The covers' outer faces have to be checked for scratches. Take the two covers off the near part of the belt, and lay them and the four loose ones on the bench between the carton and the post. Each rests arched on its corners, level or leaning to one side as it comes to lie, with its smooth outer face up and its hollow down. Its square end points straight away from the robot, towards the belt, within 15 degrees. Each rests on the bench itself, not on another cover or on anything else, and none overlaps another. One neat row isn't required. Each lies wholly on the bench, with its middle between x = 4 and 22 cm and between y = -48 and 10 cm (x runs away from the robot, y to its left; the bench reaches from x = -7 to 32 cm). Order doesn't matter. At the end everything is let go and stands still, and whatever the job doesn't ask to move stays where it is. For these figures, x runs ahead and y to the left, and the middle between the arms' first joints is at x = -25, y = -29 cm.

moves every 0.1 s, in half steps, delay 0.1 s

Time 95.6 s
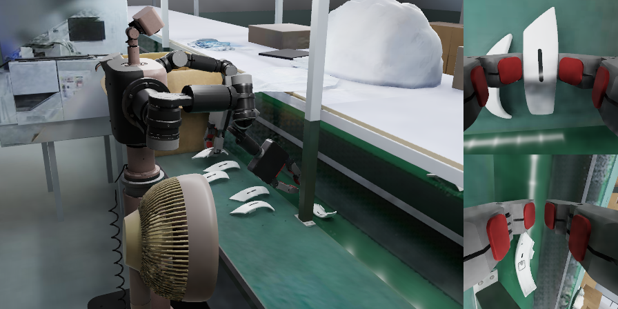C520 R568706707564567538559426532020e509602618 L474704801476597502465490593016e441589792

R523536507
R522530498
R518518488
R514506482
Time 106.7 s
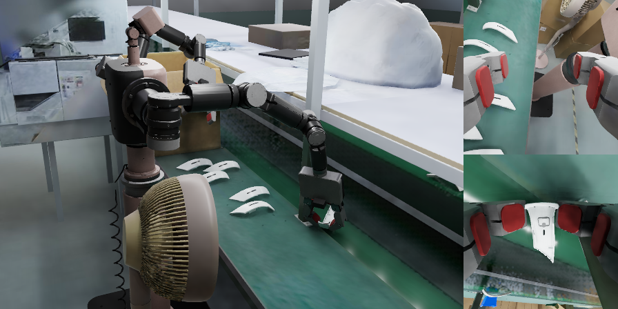C520 R585716643518593533415498553011e516587608 L466637736504562422420455460106e406556811

R500508504 L528428425434460536500
R501506503 L526448431442470531500
L523458434451482525500
R497488492 L514482450472492515500
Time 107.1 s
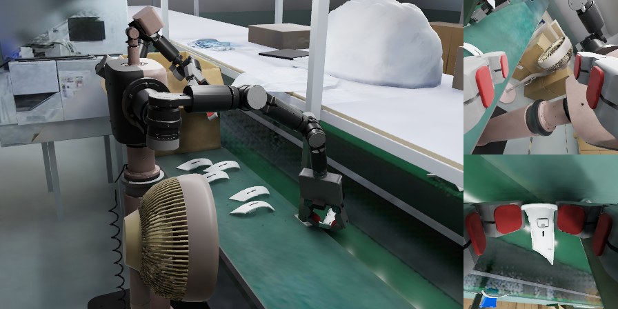C520 R586718644519593533415498553008e516588608 L473624721517526405444423469106e404565821

R494476487 L506500464491498505500
R480448481506514507500 L503500482
R462426476510528513500 L500502496
R443420481517552522500 L500500500
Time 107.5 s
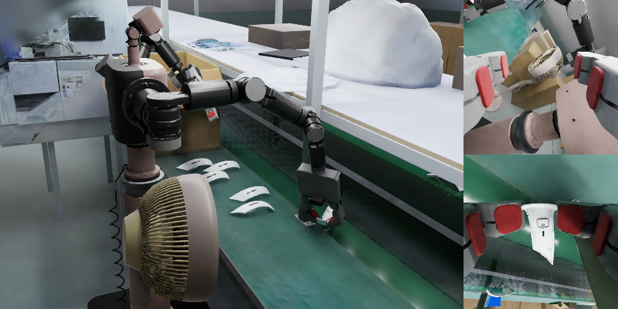C520 R582710641517593534419494558008e514580607 L474623714518518403449418475106e407569821

R425424487522572531500
R419430493523576535500
R420432496524574538500e458424470
R420436500525574540500e459434464
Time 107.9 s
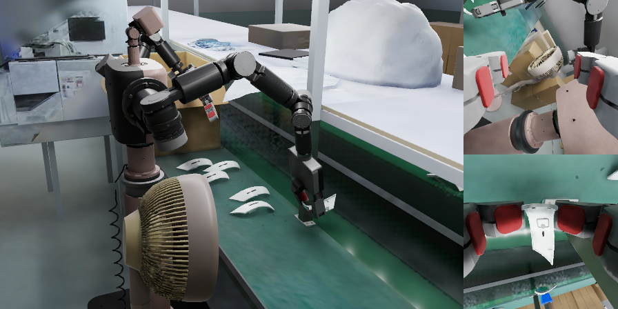C520 R566695638515591540463468587008e506562603 L474623714518518403449418475106e407569821

R419436504524574542500
R419436508524572547500
R420436511524570547500
R422436518525566549500
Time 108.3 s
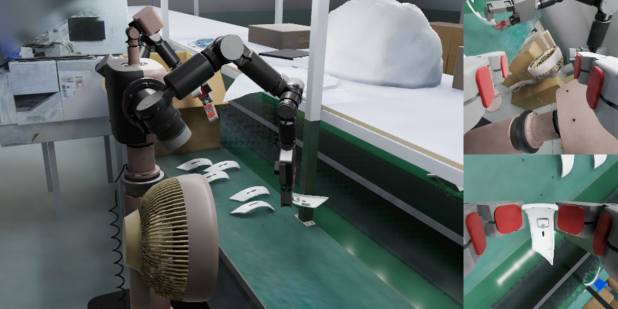C520 R548682639509587549527450582008e498550598 L474623714518518403449418475106e407569821

R422436522527564552500e467466463
R424436528527560556500
R421432535530556560500
R423434540529550561500
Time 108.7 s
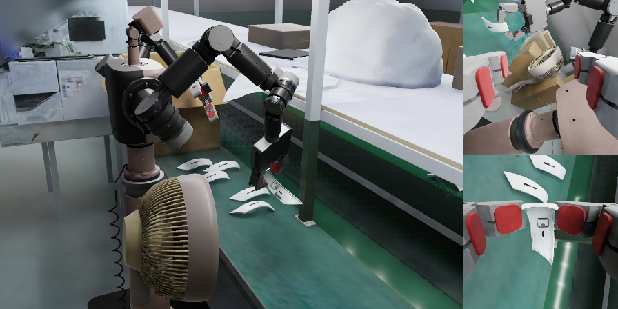C520 R531668644502578563579460547008e492544591 L474623714518518403449418475106e407569821

R425432547530546564500
R426432554531540567500
R428432561532534569500
R432432567534526572500
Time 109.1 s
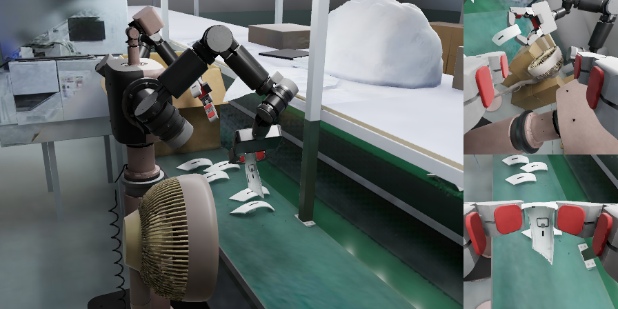C520 R515654655491559580599500511008e493544585 L474623714518518403449418475106e407569821

R431432574535520573500e549546464
R435434580535512573500e557560471
R437432582536506571500
R440436584534500570500
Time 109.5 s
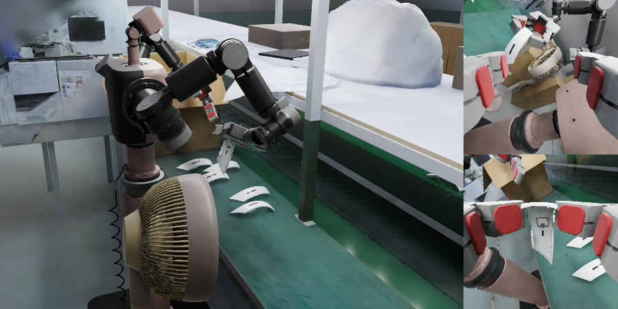C520 R501641669479532592589545505008e502553580 L474623714518518403449418475106e407569821

R441436586532496569500
R450446577529492557500
R457456564525488549500
R469472544517492533500
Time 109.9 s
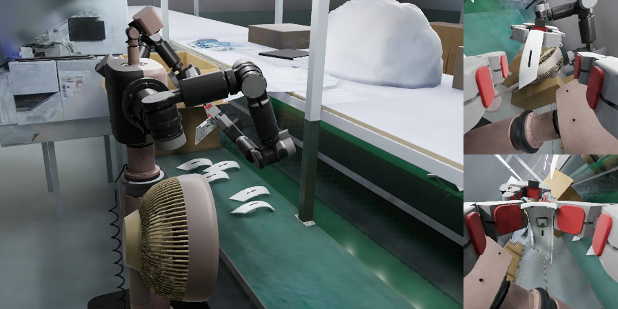C520 R488627689469493595554580524008e515574584 L474623714518518403449418475106e407569821

R481484527510494519500
R491492511503496508500
R498498504
hold
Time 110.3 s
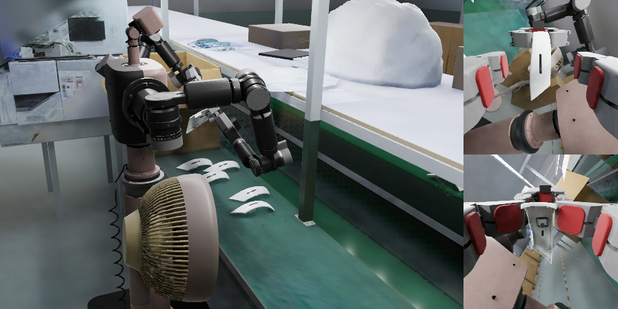C520 R485623694467483593543585531008e518583589 L474623714518518403449418475106e407569821

hold
hold
R501502498501504503500 L501504492500498500495
R501504498502508505500 L503508486499498502495
R503506497506516511500 L508512469496498500489
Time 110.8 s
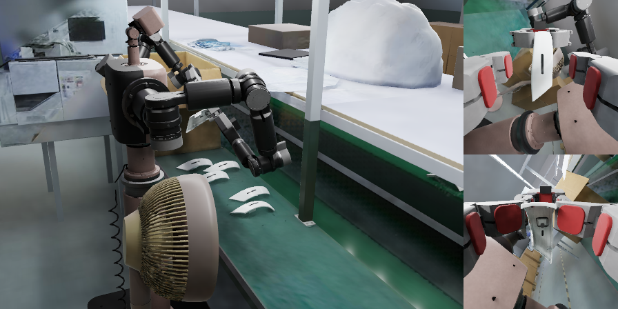C520 R485623694468482593543585531008e518583589 L474624714519519404449418474095e407569821

R508508497509522515500 L512518453494498500489
R505508498507518514500 L508514447495498502491
R503506497505510509500 L508510447499500502489
R503502499503504503500 L505506461500500500515
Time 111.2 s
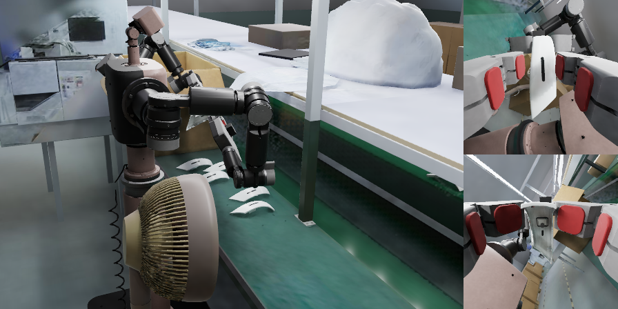C520 R485625693481475595539587530008e520593586 L477626704521516403450417476065e412572819

L503504476500500500495
L502502490500500500489
L499500497500500500489
L501500498500500500489
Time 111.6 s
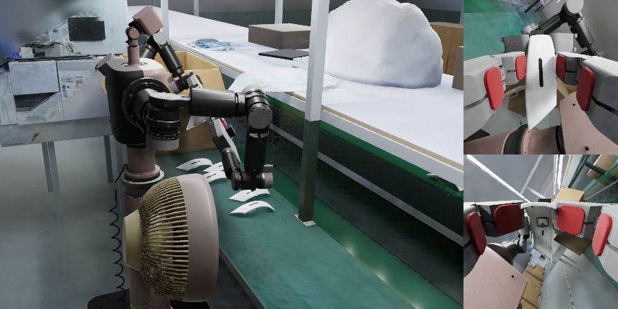C520 R485625693482474595539587531008e520595586 L477627699520516403450417476049e415572817

L502502496500500500489e499512508
L500502494500500500489e499514508
L500500494500500500495
L501500492500500500489
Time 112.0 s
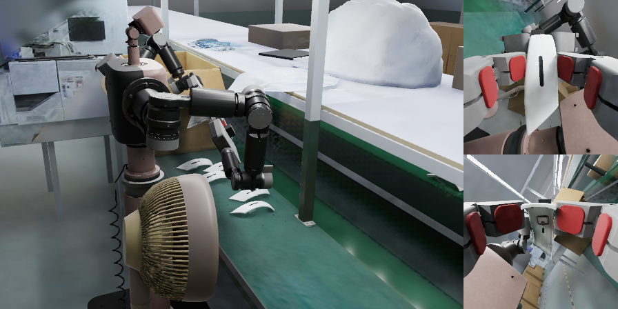C520 R485625693483474595539587531009e520596586 L478627698520516403450417476028e415573818

L501502492500502500491
L501502492500502500492
L500502494500500500493
L500500496500500500494e497510507
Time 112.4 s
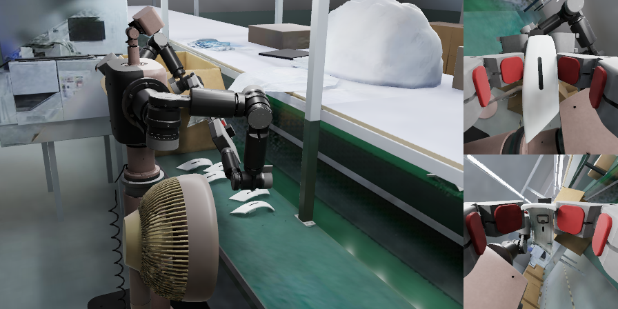C520 R485625693483474595539587531009e520596586 L478627697520516403450417476018e416574817

L501500498500500500495e494510509
R501500498500502500540 L500500500498500499495
R501500498500502500540 L500500500500500500495
R502502496500500500540 L500500500500500500495
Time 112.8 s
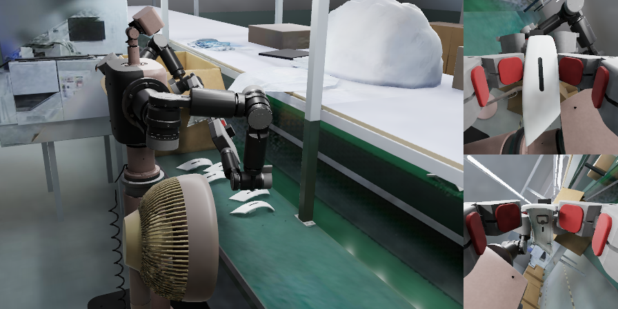C520 R485625693483474595539587531032e520596586 L478627696520515403450417477014e416575818

R500502494500500500540 L500500500500500500495
R505506478500500500540 L500500500500500500495
R507510466500500500519 L500500500500500500505
R509512463 L498500514
